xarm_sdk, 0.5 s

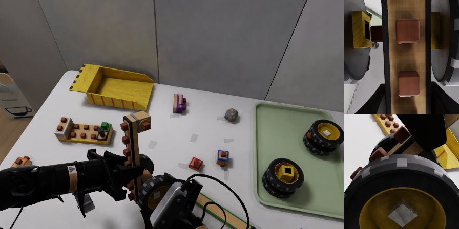R 184 72 130, 60 72 -34, 76 -39 52, 90. L 220 133 166, 56 -69 -46, 61 72 -33, 31. Camera -20 -9 693, 61 14 -78, 22 -97 0
right.set_servo_cartesian([183.9, 71.9, 130.2, 123.8, -51.7, 112.7])
right.set_gripper_position(764)
left.set_servo_cartesian([220.4, 132.9, 166.2, -144.3, 55.6, 170.5])
left.set_gripper_position(266)

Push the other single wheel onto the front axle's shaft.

right.set_servo_cartesian([184.8, 74.0, 131.8, 123.0, -52.1, 113.4])
right.set_gripper_position(410)
left.set_gripper_position(0)
